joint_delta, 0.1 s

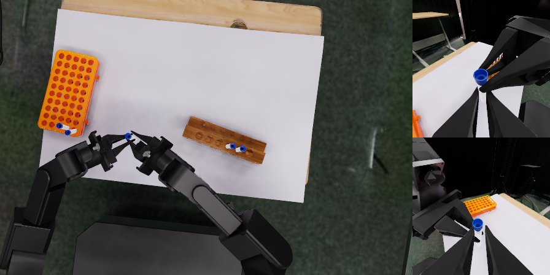R joints -40 18 49 -93 -45 7 37, 494 67 208, 49 80 -35, 85 -52 -1, 18. L joints 25 -19 -16 92 42 -38 -48, 490 78 181, 50 -78 -38, -84 -55 0, 12. Camera 469 -128 1507, 4 1 -100, 12 -99 0

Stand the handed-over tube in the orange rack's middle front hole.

R502504499492498501501508 L500500500500500500500493
